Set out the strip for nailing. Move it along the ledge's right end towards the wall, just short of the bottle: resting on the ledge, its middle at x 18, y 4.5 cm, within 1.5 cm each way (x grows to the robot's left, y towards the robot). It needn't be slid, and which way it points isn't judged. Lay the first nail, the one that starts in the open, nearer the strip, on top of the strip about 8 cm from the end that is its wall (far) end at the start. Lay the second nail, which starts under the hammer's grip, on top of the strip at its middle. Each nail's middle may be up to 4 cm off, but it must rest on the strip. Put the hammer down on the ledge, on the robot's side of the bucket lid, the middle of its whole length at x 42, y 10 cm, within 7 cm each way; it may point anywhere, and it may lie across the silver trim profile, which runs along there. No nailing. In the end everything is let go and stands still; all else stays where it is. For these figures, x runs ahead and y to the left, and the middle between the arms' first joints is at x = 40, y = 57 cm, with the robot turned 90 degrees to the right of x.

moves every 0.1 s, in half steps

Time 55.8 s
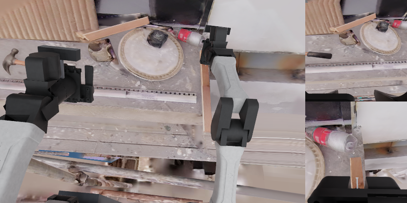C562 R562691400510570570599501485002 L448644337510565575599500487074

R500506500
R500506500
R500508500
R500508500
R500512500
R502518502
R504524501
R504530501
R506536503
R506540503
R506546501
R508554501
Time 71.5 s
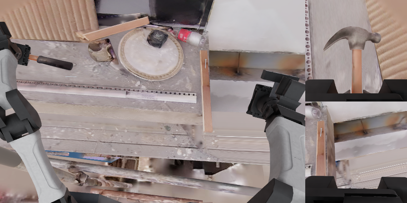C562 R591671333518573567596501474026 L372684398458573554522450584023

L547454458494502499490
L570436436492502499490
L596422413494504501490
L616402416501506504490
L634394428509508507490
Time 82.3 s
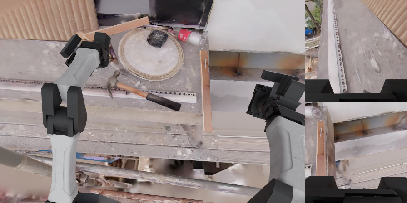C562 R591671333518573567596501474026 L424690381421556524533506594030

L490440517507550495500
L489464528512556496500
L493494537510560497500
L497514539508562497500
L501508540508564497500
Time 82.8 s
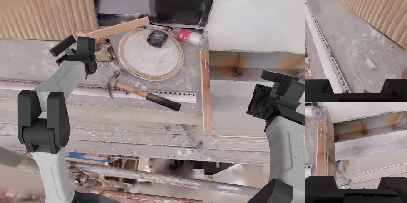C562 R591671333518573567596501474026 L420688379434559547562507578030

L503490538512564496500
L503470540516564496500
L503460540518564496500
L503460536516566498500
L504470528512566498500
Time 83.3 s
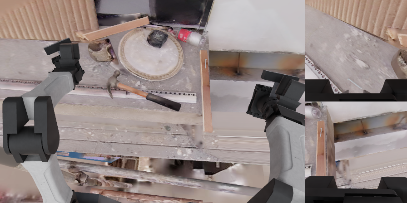C562 R591671333518573567596501474026 L417688382456560567585503553030

L505478522510566499500
L508482517508566499500
L510482515508568501500
L510480513508568501500
L509480511508568501500
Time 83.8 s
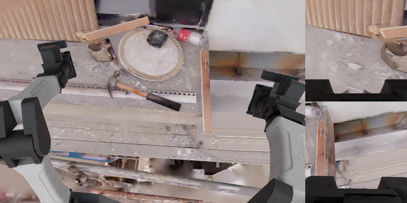C562 R591671333518573567596501474026 L415688384480560577597502524030

L509480507508566501500
L511480507508566501500
L511480507508566499500
L511482509506568499500
L511490507504568499500
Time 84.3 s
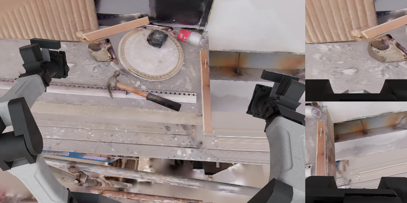C562 R591671333518573567596501474026 L413683386512556582599502485030

L510508501500566498500
L515528490494566497500
L516538484492566497500
L514536482492566497500
L514528482493566495500
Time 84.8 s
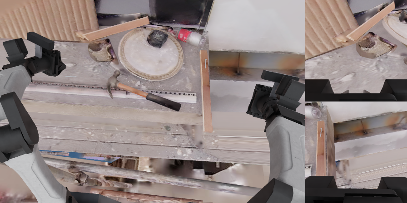C562 R591671333518573567596501474026 L411682388539556573587505450030

L512524480493566495500
L513526476493564495500
L514532472491564493500
L520554469489556491500
L524576469487548490500
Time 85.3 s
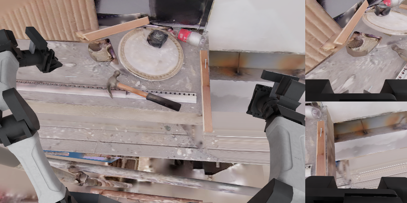C562 R591671333518573567596501474026 L408683390560556557564508424030

L532592464484532488500
L530592468487520490500
L527578476491510491500
L519552489497506492500
L512544498501504494500
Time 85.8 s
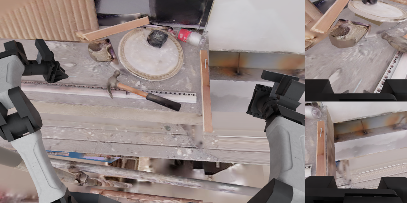C562 R591671333518573567596501474026 L411695385567558546556500417030

L509536507503502496500
L509540507
L510542503
L508538503
L510542501499502494500
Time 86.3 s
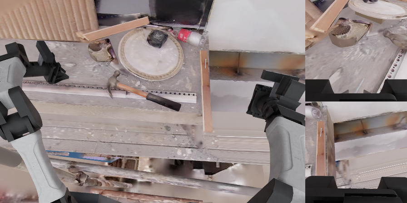C562 R591671333518573567596501474026 L411698386567557547556503417030

L510544501499502494500
L512548498497502494500
L512548496497502492500
L512542496495502493500
L512538496497502494500
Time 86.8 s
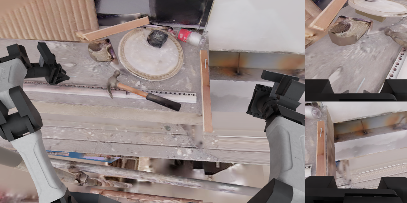C562 R591671333518573567596501474026 L411700386567557548556503417030

L512532496497502494500
L512530496497502494500
L512528496497502494500
L510526497497502494500
L510522497
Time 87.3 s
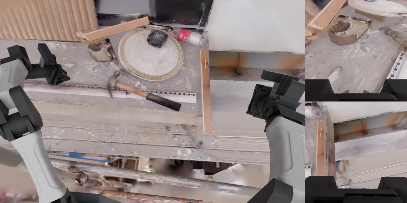C562 R591671333518573567596501474026 L411701386568556548556503417030

L510522497
L507522495
L507522495
L507522495
L507522495
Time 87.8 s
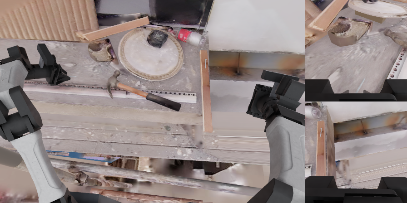C562 R591671333518573567596501474026 L411701386569554548556503417030

L505520495
L505520495494500501500
L505520495494500501500
L505520495494500501500
L505520495494500501500
L505520495494500501500
L505520495494500503500
L505518495494500503500
L505518495494500503500
L505518495494500503470
L505518495494500503470
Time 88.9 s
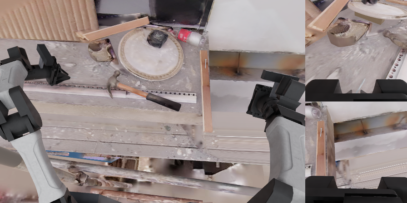C562 R591671333518573567596501474026 L412701386570553548556501417016

L502516498495500505484
L499516494493500507500
L499516494493500507500
L499516494493500507500
L499500494493500507497
L499484494493500507497
L501452494493498507497
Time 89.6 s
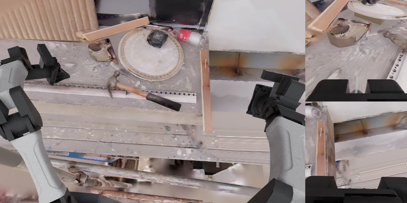C562 R591671333518573567596501474026 L412701386570553548555501417003

L503422492493496505497
L509378491496492503497
L509334495501486504497
L517314494506482503497
L530294496513480506497
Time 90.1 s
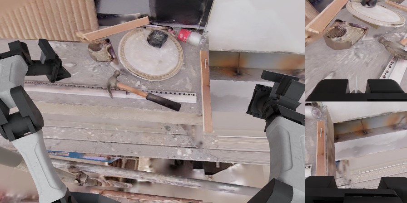C562 R591671333518573567596501474026 L416692383569557545558493419003

L550324494515478506497
L562370496515478506497
L576402498513476504497
L581410504513476504497
L594400508517474504497
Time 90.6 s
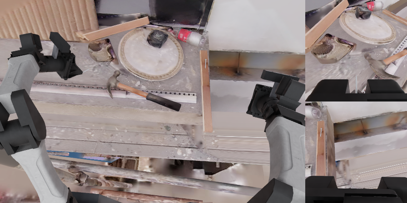C562 R591671333518573567596501474026 L434682378564560548565490425003

L603380513523474505497
L617378515525472505497
L627386518527472503497
L635404515524470501497
L636418510520470497497
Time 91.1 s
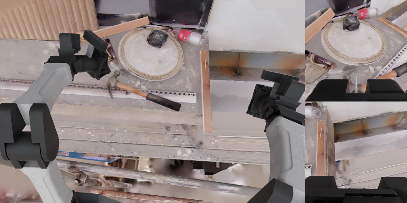C562 R591671333518573567596501474026 L461677376558562553570495429003

L635422511520468495497
L633416511520466495497
L631414513521466493497
L633414513521466493497
L633424517521466491497
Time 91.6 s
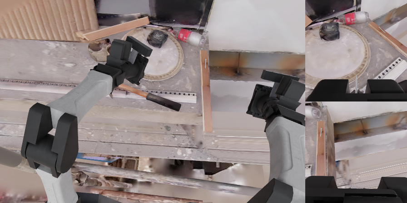C562 R591671333518573567596501474026 L497677371550564559577499436003

L634434523519468489497
L635452527517468490497
L632466523515468490497
L632462521513468488497
L634452519513470488497
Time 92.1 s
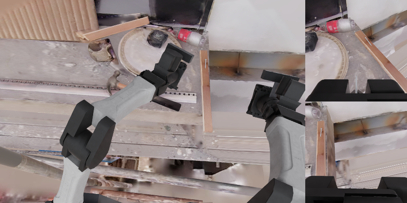C562 R591671333518573567596501474026 L526681370544562565582502443003

L625438518512472486497
L613432514509474489497
L590444508505474491497
L573460507503476494497
L549502502499478496497
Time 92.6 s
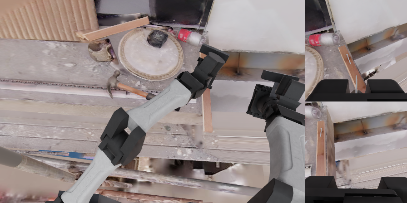C562 R591671333518573567596501474026 L557679371540555573587501451003

L532534498498480498497
L512544498496484501497
L504534503498486498497
L501502510503490494497
L502474518507492489497
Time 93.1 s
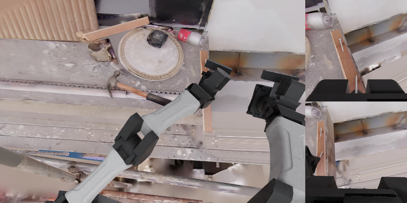C562 R591671333518573567596501474026 L560697369533561572590504456003

L505456520510494487497
L502460518508494487497
L502460516506494487497
L500458514505496489497
L498458512505496489497
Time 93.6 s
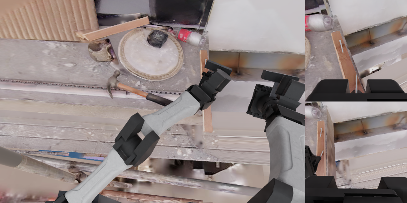C562 R591671333518573567596501474026 L561697369533558574590504457003

L498458512503496490497
L498458512503496490497
L495458511503496492497
L497460508503498492497
L499460506503500494497
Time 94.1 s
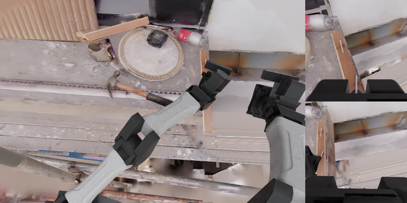C562 R591671333518573567596501474026 L561697369533558575591503458003

L501460506503500494497
L503462506503500494497
L501462506503500496497
L501464506
L499474506
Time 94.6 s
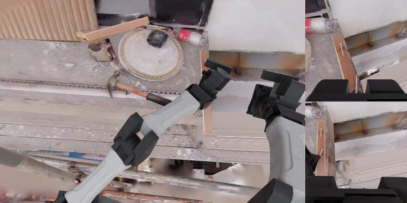C562 R591671333518573567596501474026 L562694370534556575591501458003

L499486504
L498496502
hold
hold
hold
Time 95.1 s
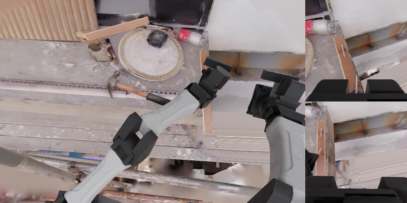C562 R591671333518573567596501474026 L561693370534556575591501458003

hold
hold
L502504500
L502504500
L502504500
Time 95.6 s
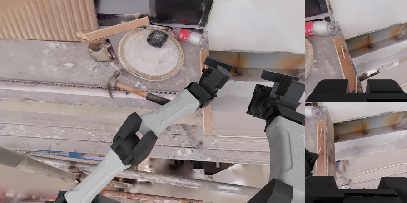C562 R591671333518573567596501474026 L561692370535556575591501458003

L502506500
L500510498
L500512498
L500514498
L500514498
L498518498
L496522499
L494530501
L494534499
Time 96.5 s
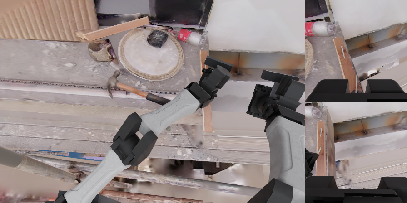C562 R591671333518573567596501474026 L561693370534556575591501458003

L494534501
L495526505
L497518506
L497514508503500494497
L499508508503500494497
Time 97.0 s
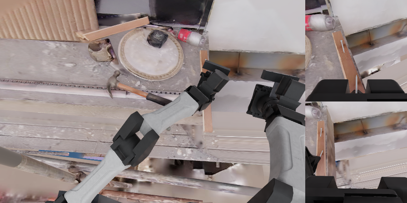C562 R591671333518573567596501474026 L560697369534557575591502458003

L497504508
L497504506
L495504507
L495504505
L495504505
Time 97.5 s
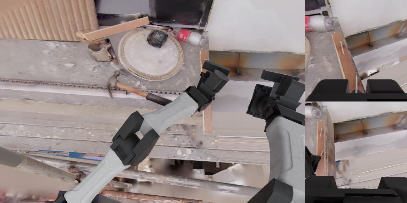C562 R591671333518573567596501474026 L561697370535556575590501457003

L493504505
L492504503
L492504503
L492504503
L492504503
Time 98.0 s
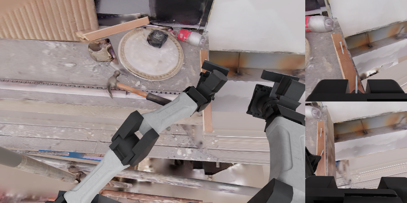C562 R591671333518573567596501474026 L561697370536555575590500457003

L494504503
L494504503
L496504501
L501504496
L505504491
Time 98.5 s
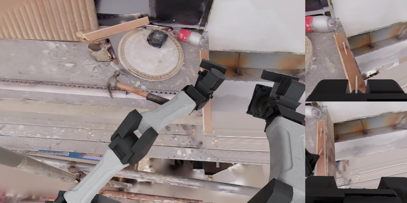C562 R591671333518573567596501474026 L559697372535555576591500458003

L505504491
L503504494500500502523
L501504496500498502523
L500502498500498502520
L505504495
L505502495
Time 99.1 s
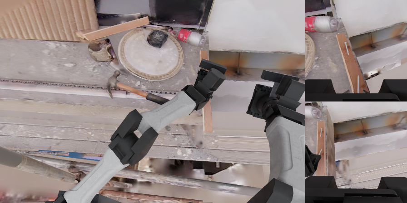C562 R591671333518573567596501474026 L558697372534555576591501459027

L505502495
L505502495
L505502495
L505482495
L505462495
L505426495
L506392497
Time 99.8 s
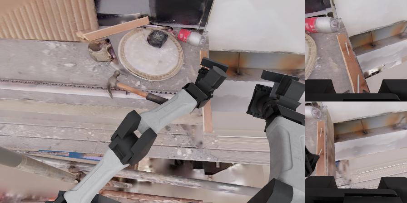C562 R591671333518573567596501474026 L558693371533557575591502459026

L497386490
L487396477
L466424456
L454434441
L454438441503502494500
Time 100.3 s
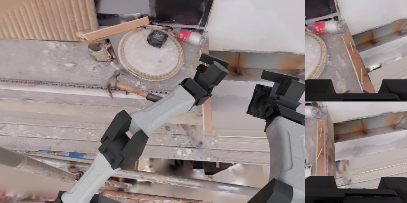C562 R591671333518573567596501474026 L552684365530561573591504459026

L468430454510500487500
L486430474514500482500
L496434486516498480500
L506442501516498482500
L509450507514498484500
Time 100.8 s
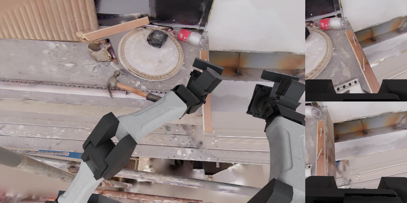C562 R591671333518573567596501474026 L546680356531561573591504458026

L511454511512498484500
L511456509510498487500
L509456507510498487500
L509458507511498489500
L507460507509500489500
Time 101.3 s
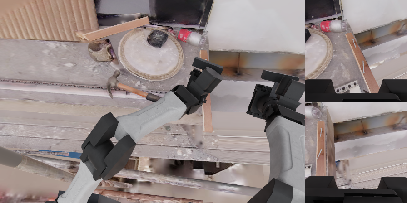C562 R591671333518573567596501474026 L546678357532559574591503458026

L507466507507500491500
L504480503505500493500
hold
L498510498
L498514498
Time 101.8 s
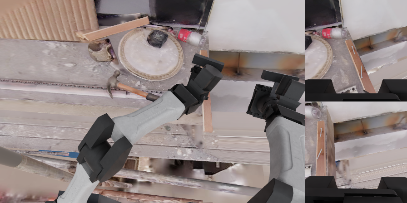C562 R591671333518573567596501474026 L547673358535554576591500458026

L498512498
L498510498
L498510498
L498510498
L498510498
L500510498
L500510498
L498510500
L498508500
L500510500
L500510498
L500508500
L498508500
L500508500
L500506500
L500506500
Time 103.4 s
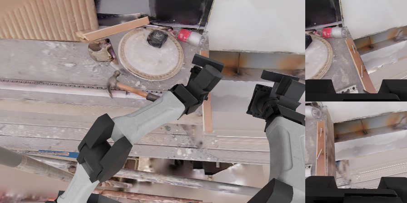C562 R591671333518573567596501474026 L547673357535555576591500458026

L500506500
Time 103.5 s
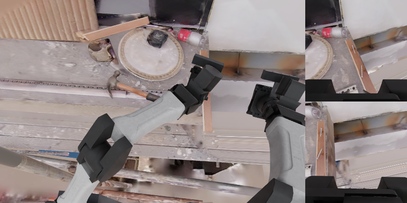C562 R591671333518573567596501474026 L547673357535555576591500458026

done
